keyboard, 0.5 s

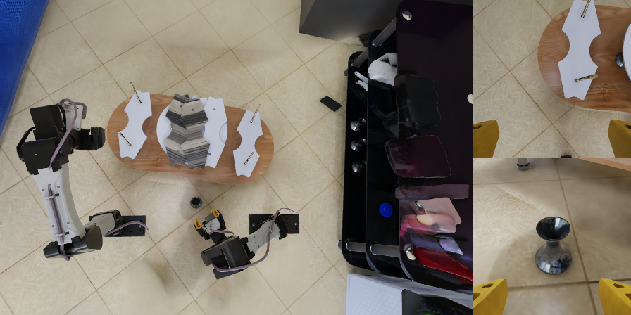R 24 1297 53, -51 38 77, 84 -1 55, 66. L -357 900 285, 1 87 48, 100 -1 -2, 77. Camera 1370, 12 96 24, 99 -12 0

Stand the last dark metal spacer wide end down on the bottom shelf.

R> a17 f19 w23 l1 x1
